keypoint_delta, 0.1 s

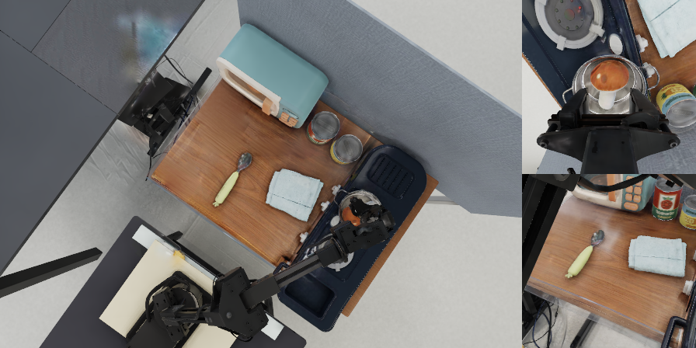R 217 800 -44, 12 99 8, -54 -1 84, 50. Camera 920, 0 100 6, 100 0 0

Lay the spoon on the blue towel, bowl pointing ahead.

R471488507496501507498501492
